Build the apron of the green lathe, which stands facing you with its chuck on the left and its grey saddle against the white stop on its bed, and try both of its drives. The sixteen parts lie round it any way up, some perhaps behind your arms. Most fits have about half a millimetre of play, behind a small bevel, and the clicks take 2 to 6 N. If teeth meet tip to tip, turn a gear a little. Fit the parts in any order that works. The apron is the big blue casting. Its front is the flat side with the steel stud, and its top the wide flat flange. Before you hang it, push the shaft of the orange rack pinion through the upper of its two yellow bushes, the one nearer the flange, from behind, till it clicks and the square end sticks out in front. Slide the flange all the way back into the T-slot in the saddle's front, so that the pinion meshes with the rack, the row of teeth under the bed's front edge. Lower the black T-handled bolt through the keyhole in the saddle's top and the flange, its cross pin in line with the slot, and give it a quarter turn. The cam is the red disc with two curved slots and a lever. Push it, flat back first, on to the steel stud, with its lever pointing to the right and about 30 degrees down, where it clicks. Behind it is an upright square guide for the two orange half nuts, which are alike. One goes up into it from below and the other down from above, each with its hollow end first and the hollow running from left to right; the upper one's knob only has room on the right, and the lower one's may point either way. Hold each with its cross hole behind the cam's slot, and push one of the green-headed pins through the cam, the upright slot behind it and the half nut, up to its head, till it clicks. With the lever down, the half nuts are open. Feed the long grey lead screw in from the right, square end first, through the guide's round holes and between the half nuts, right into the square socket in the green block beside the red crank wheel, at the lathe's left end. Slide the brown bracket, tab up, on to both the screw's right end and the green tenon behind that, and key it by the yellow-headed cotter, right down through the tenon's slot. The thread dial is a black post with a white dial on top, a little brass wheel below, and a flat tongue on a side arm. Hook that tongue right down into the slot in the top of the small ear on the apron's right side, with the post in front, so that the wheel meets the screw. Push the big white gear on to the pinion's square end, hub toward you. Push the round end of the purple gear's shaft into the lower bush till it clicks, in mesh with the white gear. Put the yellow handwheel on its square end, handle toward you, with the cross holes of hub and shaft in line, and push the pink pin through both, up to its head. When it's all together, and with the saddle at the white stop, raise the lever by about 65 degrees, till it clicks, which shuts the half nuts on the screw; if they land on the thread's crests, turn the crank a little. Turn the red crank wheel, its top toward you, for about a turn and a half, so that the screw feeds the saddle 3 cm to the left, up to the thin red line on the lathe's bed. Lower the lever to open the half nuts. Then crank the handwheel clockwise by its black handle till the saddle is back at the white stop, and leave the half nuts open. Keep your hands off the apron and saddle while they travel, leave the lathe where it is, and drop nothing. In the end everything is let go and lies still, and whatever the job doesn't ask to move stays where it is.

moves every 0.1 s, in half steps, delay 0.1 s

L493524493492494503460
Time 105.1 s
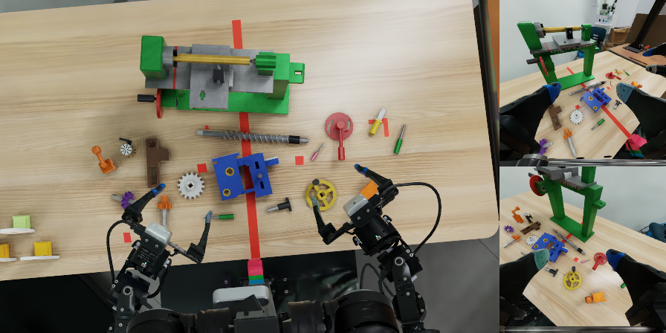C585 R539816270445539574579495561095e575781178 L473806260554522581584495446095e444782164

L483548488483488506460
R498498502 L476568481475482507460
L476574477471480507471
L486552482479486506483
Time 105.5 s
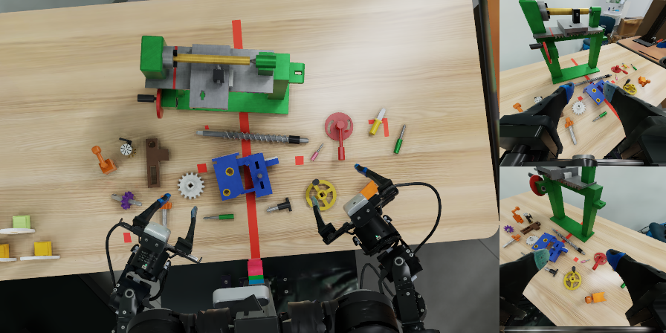C585 R539816270445539574579495561095e575781178 L469816258544535583590492456039e446781162

L486552484481488506494
L480564482477484508500
L484554482481488506500
L486550484481486504500
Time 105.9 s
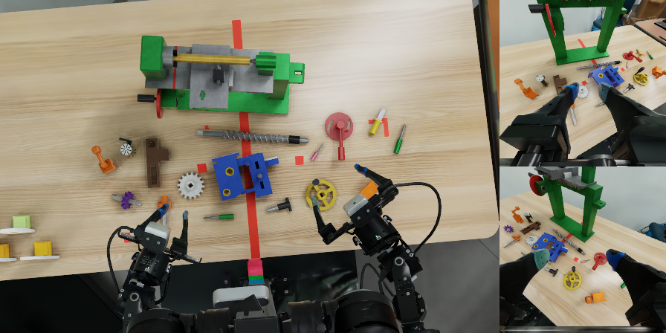C585 R539816270445539574579495561095e575781178 L466825255535546581593491465034e449782161

L478564482477482508500
L486552484481488506500
L485548486481488506500
L479560486479484508500
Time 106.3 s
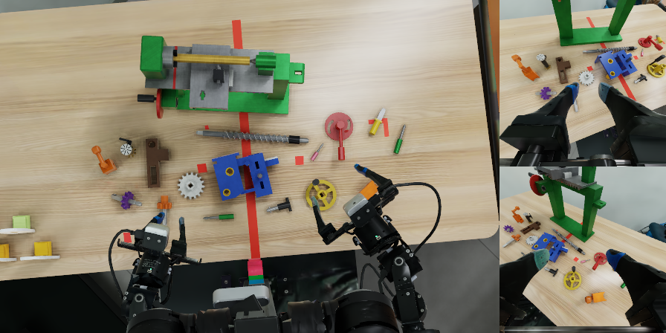C585 R539816270445539574579495561095e575781178 L462836252526558577596490475034e452783161

L485550486483486506500
L487544487483488504500
L487544489483488504500
L485544488485490505500
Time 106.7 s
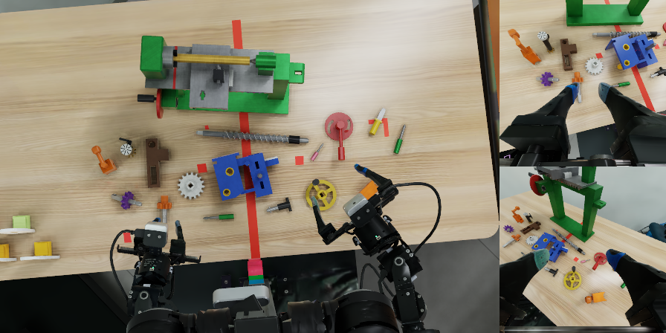C585 R539816270445539574579495561095e575781178 L459845249516568572599492486034e454785163

L491534491488492503500
L491528491489494505500
L494522495492494503500
L494520495494496503500
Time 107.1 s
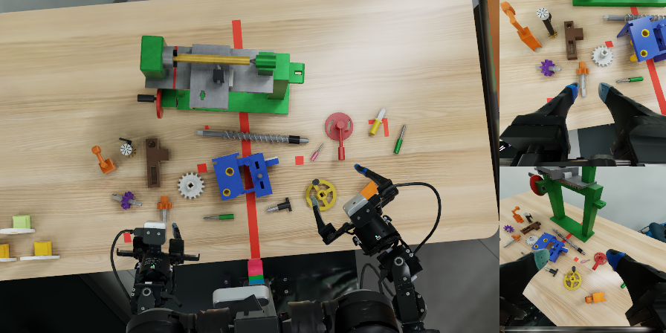C585 R539816270445539574579495561095e575781178 L457852248510574567599493492034e455788164

L496516496494496501500
L497516494494496501500
L496516496494496501500
L496518496494496503500
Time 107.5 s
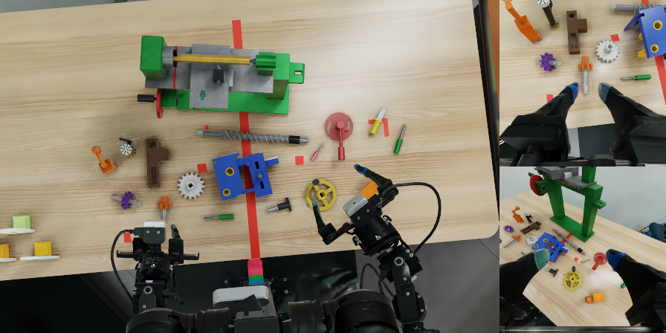C585 R539816270445539574579495561095e575781178 L456855247508577564600494496034e456789165

L498512498
L500506498
hold
hold
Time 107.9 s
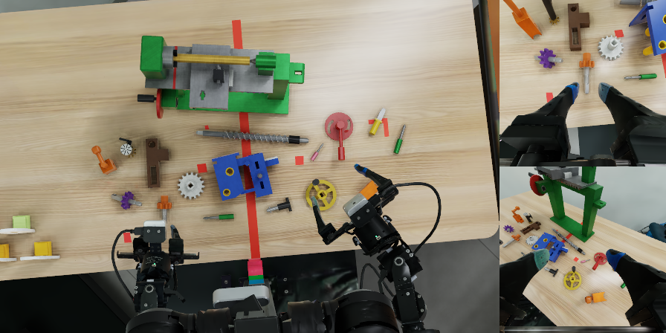C585 R539816270445539574579495561095e575781178 L455856246506578563600495497034e457789166

hold
L501516512500500498500
L500524522502500496500
L500524524504500496500
L503516512
L503514508
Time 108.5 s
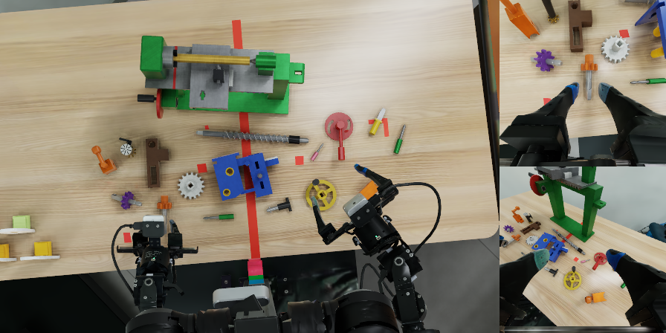C585 R539816270445539574579495561095e575781178 L454861250506577563600494497034e457792169

L503514510
L503512514
L503510510
L503510510
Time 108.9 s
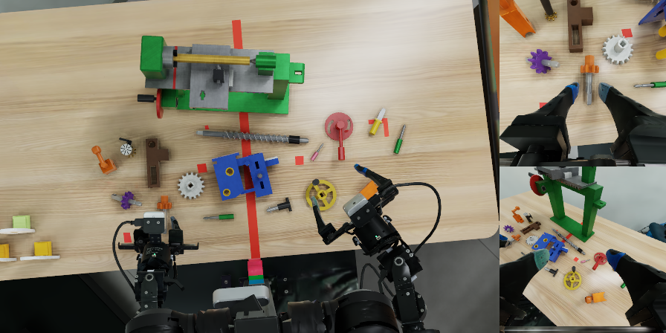C585 R539816270445539574579495561095e575781178 L455863252507577563600493498034e457794172

L503510510
L505510513
L503506506500502500466
L504502502500502500466
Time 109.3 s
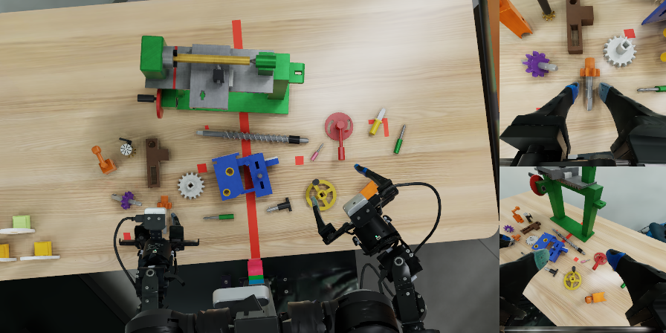C585 R539816270445539574579495561095e575781178 L455865253507577563600493497020e457795174

L502502500500502500480
L500500500500502500489
L500502500500502500489
L502502500500500500489
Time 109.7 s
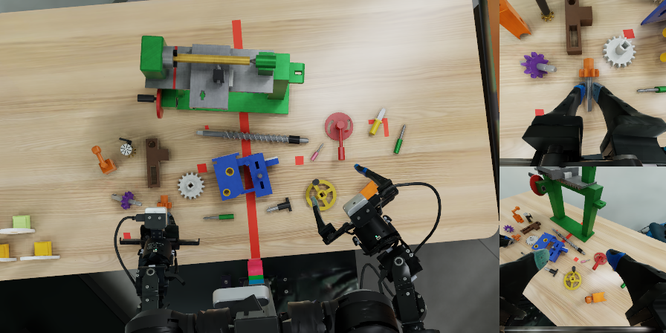C585 R539816270445539574579495561095e575781178 L455865253507577563600493497011e457795174

hold
hold
hold
hold
R494500501504490496460 L506470499500502498490
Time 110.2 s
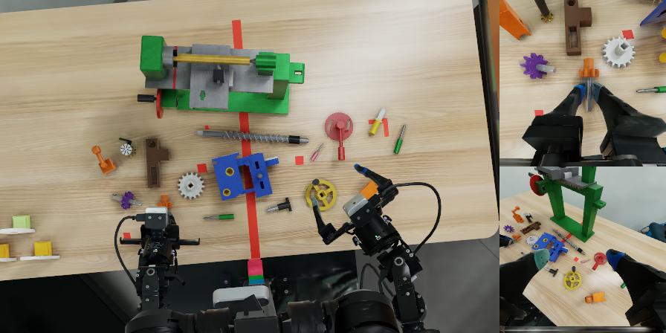C585 R539816270445539574579495561095e575781179 L455865254507577564600493497011e457795173

R488502501511482493460 L512442499500506496490
R488506501513478489460 L538438506505514492490
R488510499511478491468e535488530 L556454508503522490490
R488508499511480491480e539484532 L560468506501522490490
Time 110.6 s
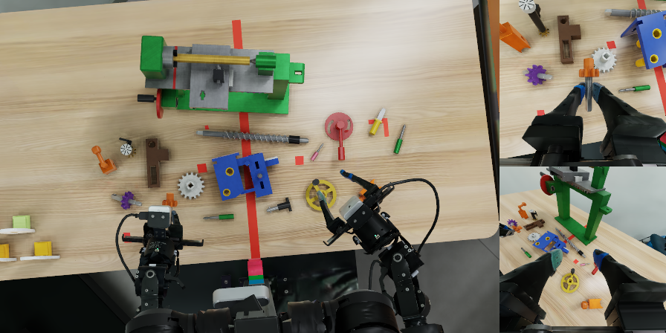C585 R536816270437535569569486571039e578780182 L462856254516576563599489488011e456793171

R488510499511478489492 L563468509503522488490
R486508499511478491500 L567468509503524488490
R490506501511480491500 L561470508503524488490
R490508501511480491500 L561470508503524488490
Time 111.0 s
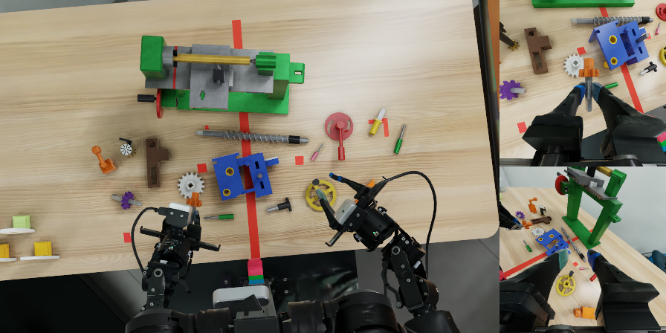C585 R534817269430534563559476578031e583779187 L474851254531574560595482474011e455793171

R490508501511478491500e523492534 L563468511503524488490
R490506501511480491500e523490534 L563468511503522488490
R490506501511480489500 L561468510503522488490
R488508501513480489500 L567468511503524486490
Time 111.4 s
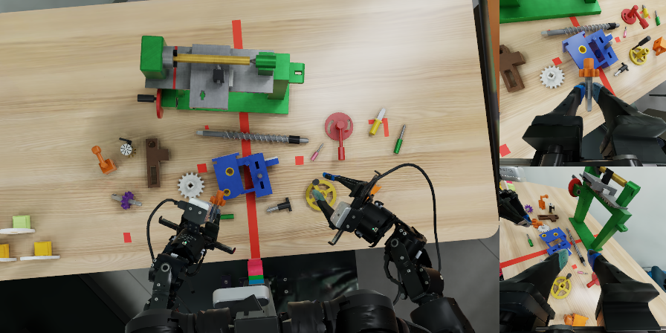C585 R530818268423534554543466583031e586778193 L487846255547571553587474457011e455795174

R492506501511482491500 L563468511503522488490
R490508501513478491500 L563468511503522488490
R486508501517472488500 L567466511503522486490
R484510502518470486500 L543476510503514490490
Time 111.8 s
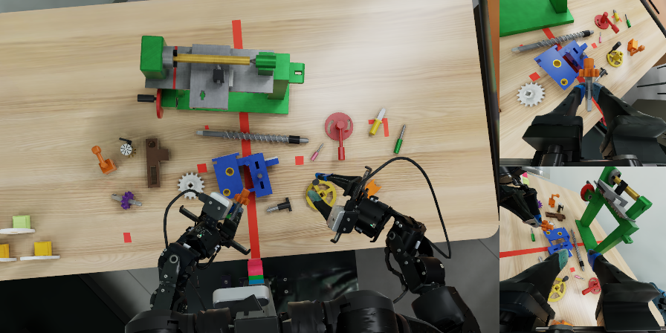C585 R528820268418534545529457585031e587779197 L498841256559567546578469445011e455797178

R484508502518470486500 L516488506502504496490
R484508502517470488500 L500496502
R486508503517470488500
R486508503517470488500e504500543
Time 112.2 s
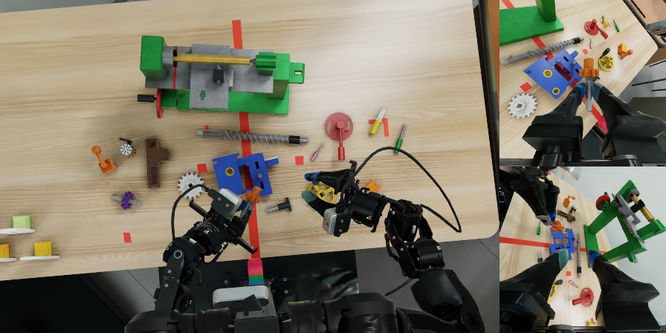C585 R523822267412537529503443582031e587780205 L502839257563564544574467442011e456798180

R485508505520472486500
R486508503520470486500
R484508502517470488500
R483508504517472488500
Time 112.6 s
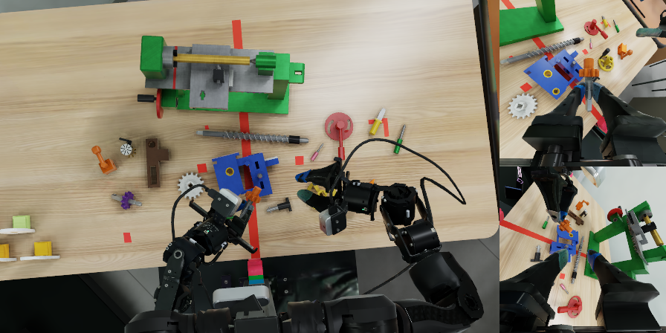C585 R521824266411542516483435574031e587781212 L502839257563564544574467442011e456798180

R480506502517472490500
R480506502519470490500
R479506504519470490500
R479506504517470488500
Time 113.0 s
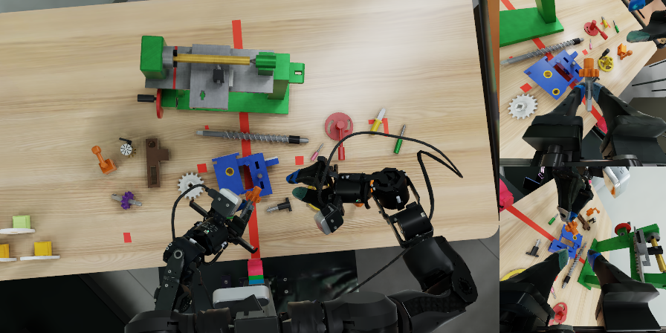C585 R518826265413549503463429560031e585782218 L502839257563564544574467442011e456798180

R480506502517470488500
R480504502519470490500 Le490500503
R482506502517472490500 Le490500503
R488504503511482493500
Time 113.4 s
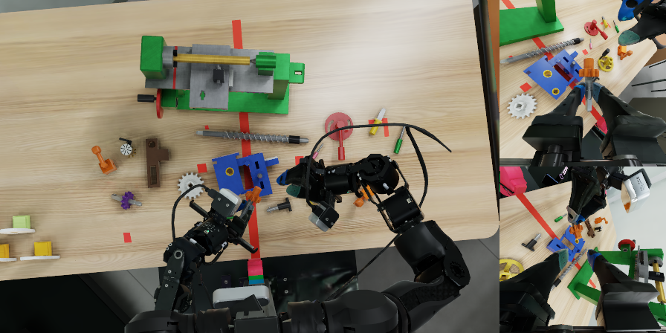C585 R515828265418557491445427541031e582783225 L502839257563564544574467442011e456798180

R488502503509484495500
R488504501511480493500
R486504503513480493500
R486504503513480493500
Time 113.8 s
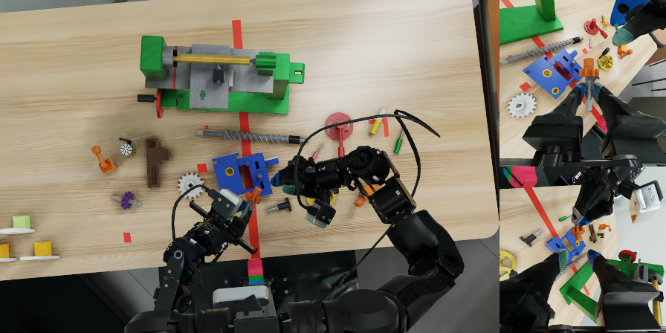C585 R512829265423562484436428526031e580783229 L502839257563565543574467442011e455798180

R488504501513480493500
R490500503508488497500
R496500504
hold
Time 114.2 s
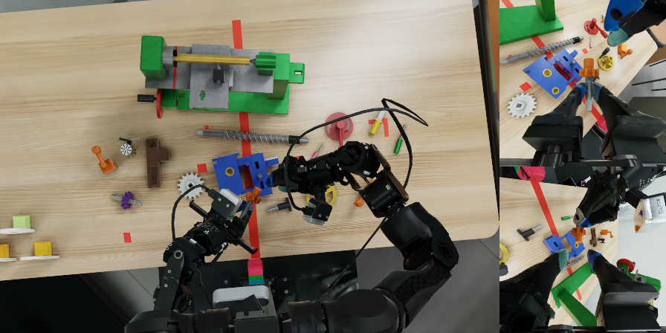C585 R511830265427566481432428516031e578783232 L502839256563565543574467442011e455798180

hold
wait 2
R486512497498500500500
R477522492
R473524489496500498500
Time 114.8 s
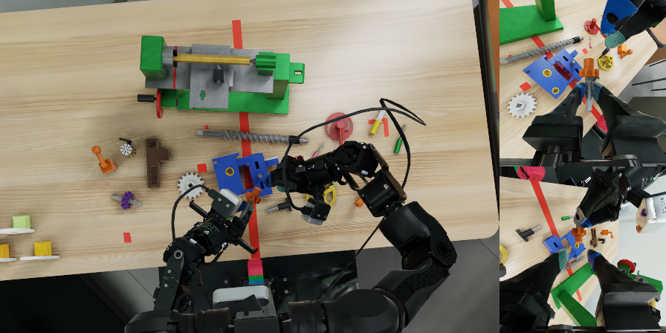C585 R509831265427566481432429516031e577784233 L502839256563565543574467442011e455798180

R486514495
R488512495
R488512497
R486512495e497498510
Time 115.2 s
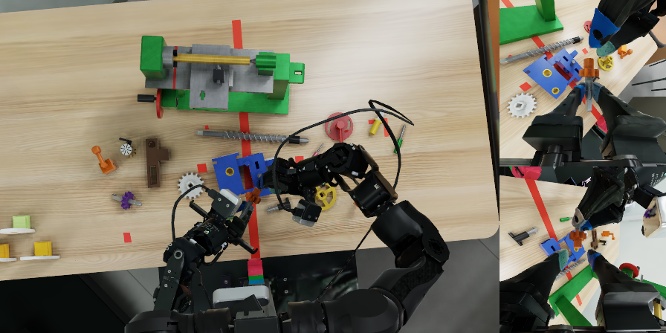C585 R506834264428566480431429516031e575785233 L502839256563565543574467442011e455798180

R490512495e499494510
R494512495
R494510501
R490510499
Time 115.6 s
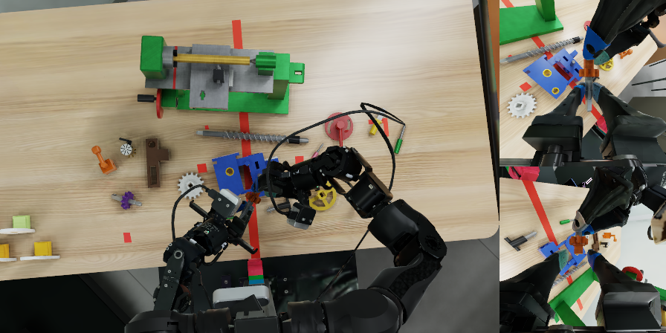C585 R504836263428566480431430517031e574785234 L502839256563565543574467442011e455798180

R492506497500500502469
R498502500500500500469
R500502500500500500482
R500502500500500500486
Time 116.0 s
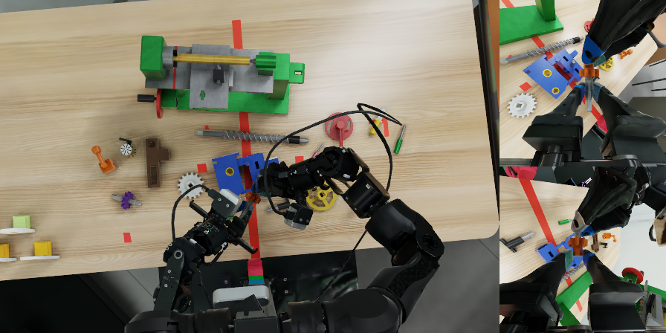C585 R503837263427566480431429516015e573786235 L502839257563565543574467442011e455798180

R500502500498500500486
R500502500498500500486
hold
hold
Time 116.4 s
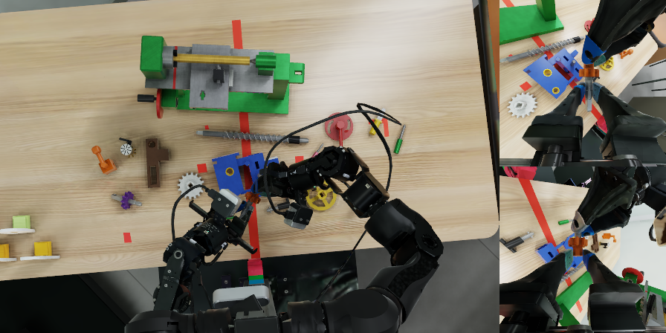C585 R502837263427565479431429516015e573786235 L502839257562565543575467442011e455798180

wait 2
L500500502500500500514
L500500500500500500513
L500500500500500500510
hold
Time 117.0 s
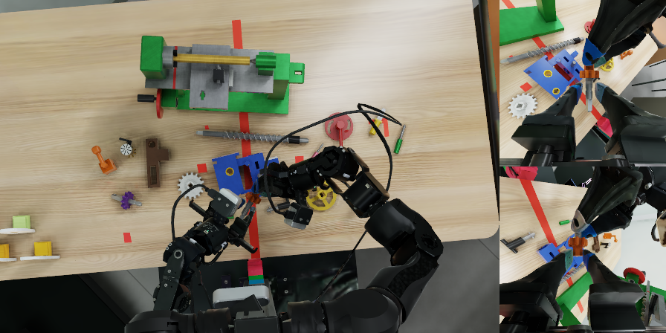C585 R503838262428566479431430517015e573786235 L502839257563565544575467442022e455798180

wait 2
L487490489
L476480479
L468474475
L468474475
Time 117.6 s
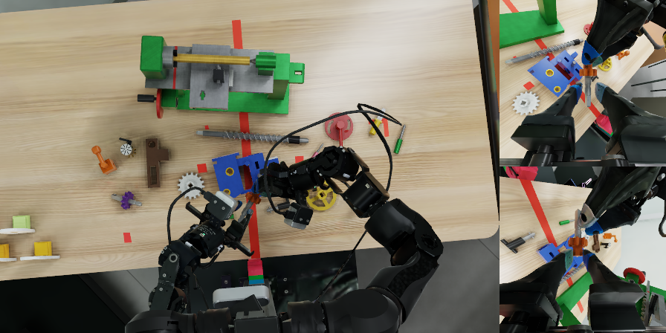C585 R503838262428566479431430517015e573786235 L499835254563564544574467442022e453796178

L481482486
L492494495
hold
hold
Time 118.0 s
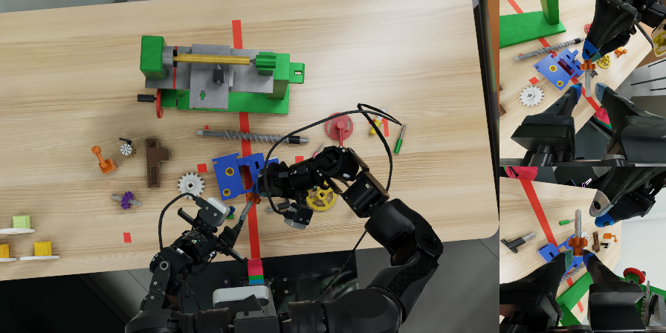C585 R503838262428566479431430517015e573786234 L497833253563564544574467442022e450794175

hold
R529490495
R555480492
R575476494
R575478490
R566482489
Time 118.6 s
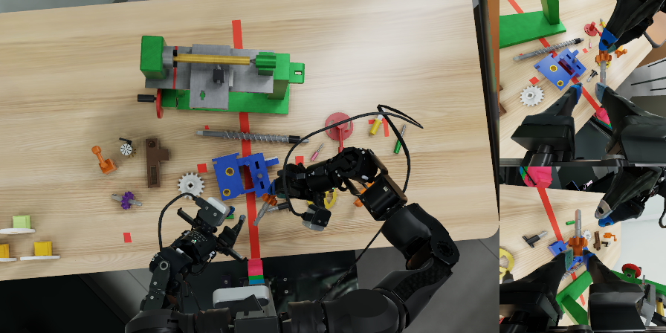C585 R513834261428566479431429517015e579782232 L497833253563564544574467442022e451794175

R566482489 L497506506496492502540
R567480489 L497510512493486505540
R565482491 L499508514493484505528
R565482491 L498512518489478507509
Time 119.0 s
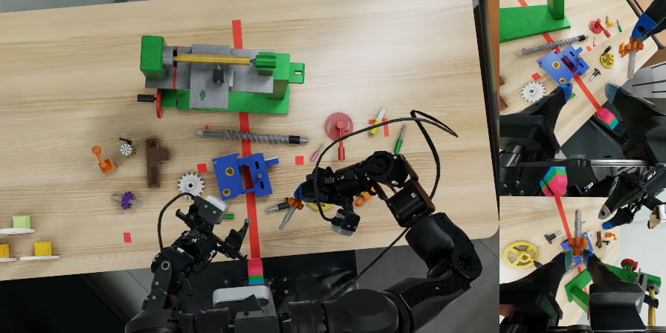C585 R525830259427566479431429517015e587776227 L496835253559567545578467447059e453795176

R567480489 L497518526485472509500
R545488493 L499518530485468509500
R518496498 L497520528485468509500
L499520526483470508500
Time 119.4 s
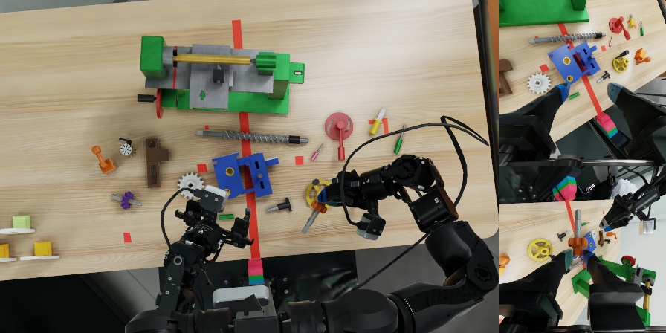C585 R535827258428566479431430517015e591771224 L494839259542577548590469471064e460798179

L497520526483470510500e518516538
L497520528485468511500e512516543
L497520526487472511500
L502512516491482505500
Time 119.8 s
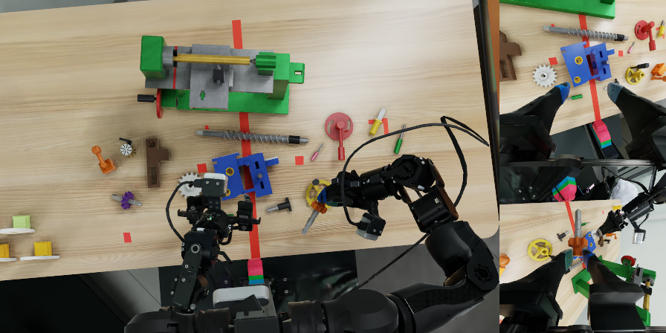C585 R535827258428566479431429517015e591771224 L492843263527584547596474492064e464801185

Re504488504 L505508515492486503500
Re504488504 L499512514489484507500e492508537
R504502500 L502510518491482505500e488508539
L501508514495488506500
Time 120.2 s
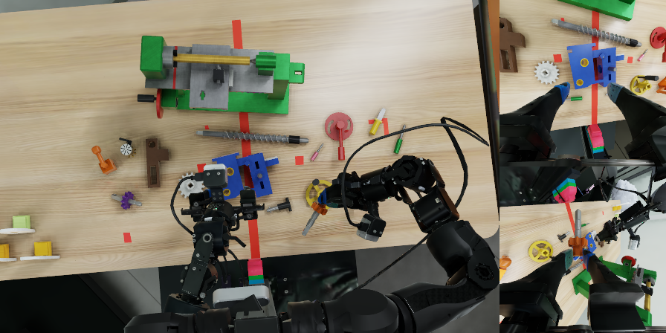C585 R535827257428566479431430517015e591770224 L491846266517589543597477508064e466802191

L499510510493490505500
L501510512493488505500
L503508514493486505500
L503506510496490504500
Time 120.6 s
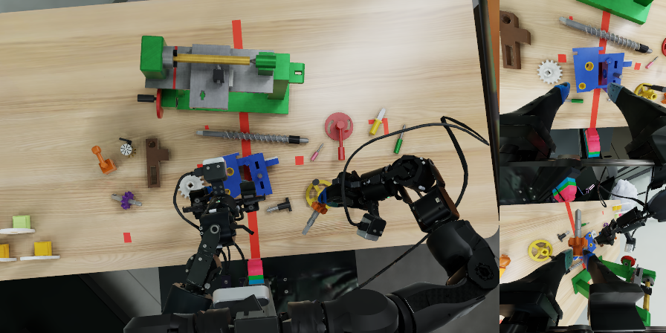C585 R535827257428566479431429517015e591770224 L490848268511591540597481516064e467803195

L503502506
L504500502
L504498502
L504498502
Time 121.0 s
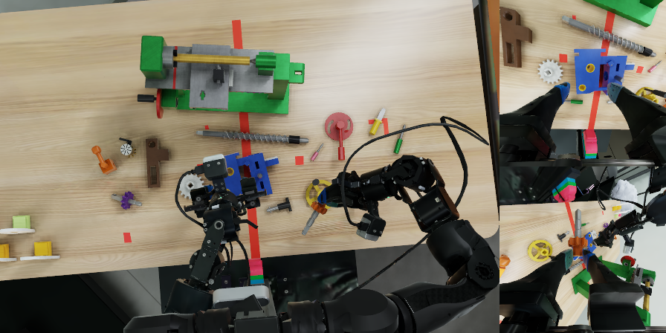C585 R535827257428565479431429517015e591770224 L490848269508592539597483519064e468803196

hold
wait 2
L501516508
L501528514500500498500
L497532514
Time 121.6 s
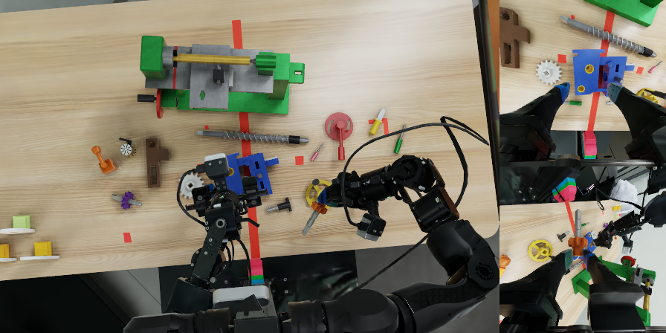C585 R535827257428566479431429517015e591770224 L491850269509592539597483519064e469803197

L495518510
L497514508
L499516508
L497516508e491500513
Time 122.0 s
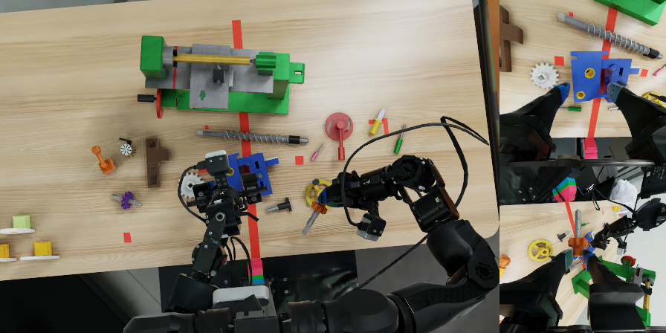C585 R535827257428566479431429517015e591770224 L491855271509592539597482519064e469803199

L497514506e489500513
L495512508
L497514506
L497514506
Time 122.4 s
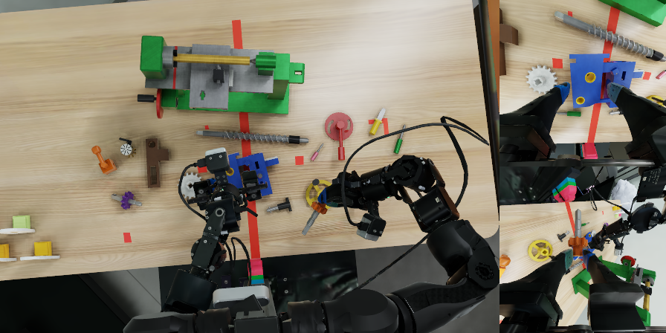C585 R535827257428566479431429517015e591770224 L491857273509592539596482520064e469803201

L498510504500500500460
L500504502500500498460
L500500502500500498460
L500500500500500498460
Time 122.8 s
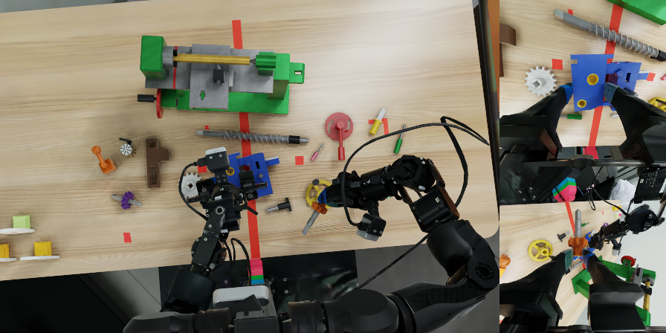C585 R535827257428566479431429517015e591770224 L491858273509592539597482519051e469803201

L500500500500500498460
hold
hold
hold
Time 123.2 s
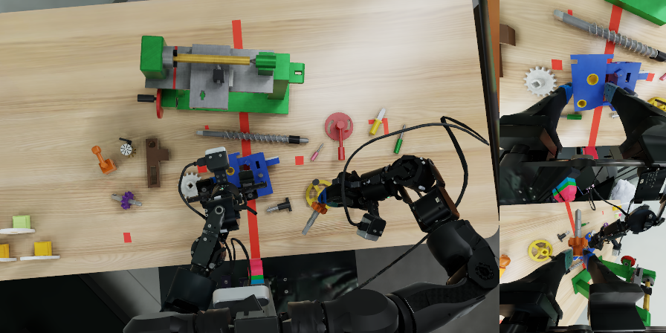C585 R535827257428566479431429517015e591770224 L491858273510592539596482519051e468803201

hold
L500470500
L502442498502502498490
L505428509517510492490
L513434509526516483490
L514446503526518481490
